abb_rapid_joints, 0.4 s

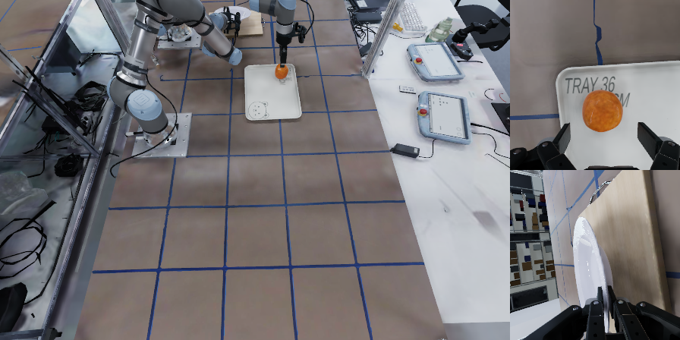R joints 140 -46 105 -204 -65 73, 300 364 94, 14 85 -51, -9 -51 -86, 6. L joints -112 -121 -85 -64 90 -20, 576 1 101, 0 0 -100, -3 -100 0, 82. Camera 445 -1095 1003, -1 47 -88, 100 -1 -2
T_ROB_R: MoveAbsJ [139.7,-45.9,104.6,-204.3,-64.7,73.0], vmax, fine, tool0;
T_ROB_R: g_MoveTo 6.4;
T_ROB_L: MoveAbsJ [-111.9,-121.1,-84.9,-64.5,90.3,-20.3], vmax, fine, tool0;
T_ROB_L: g_MoveTo 81.6;

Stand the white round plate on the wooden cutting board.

T_ROB_R: MoveAbsJ [139.6,-44.2,104.4,-205.8,-64.6,72.9], vmax, fine, tool0;
T_ROB_R: g_MoveTo 0.2;
